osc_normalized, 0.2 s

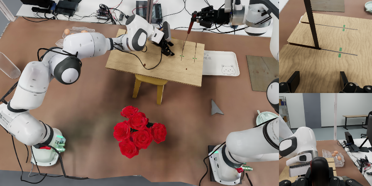R 601 -239 496, 14 96 -25, 99 -14 0, 31. L 576 -168 257, 7 -73 -68, -100 -9 0, 71. Camera -206 -18 1196, 44 3 -90, 9 -100 2

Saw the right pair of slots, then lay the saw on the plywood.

[0.036, -0.002, -0.137, 0.005, 0.050, -0.002, 1.00, 0.000, 0.000, 0.000, 0.000, 0.000, 0.000, -0.59]
